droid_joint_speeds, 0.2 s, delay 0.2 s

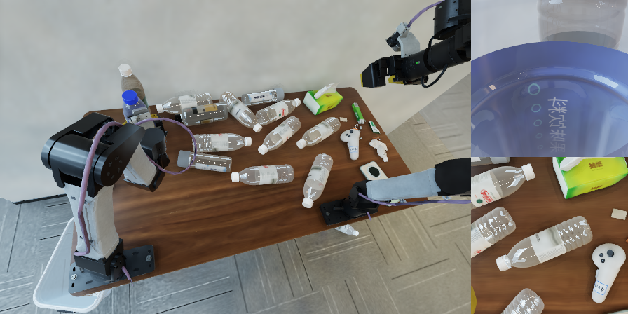R joints -13 77 98 -83 -7 -11, 276 -408 322, 48 1 -88, 0 -100 -1, 94. L joints -30 119 32 79 -45 -5, 414 268 89, 95 28 -11, 28 -96 -1, 67. Camera -69 145 687, 43 -23 -87, -24 -96 13

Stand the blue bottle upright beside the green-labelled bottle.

[0.00, 0.00, 0.00, 0.00, 0.00, 0.00, 0.00, -0.01, -0.01, 0.00, -0.01, -0.01, 0.00, 0.36]
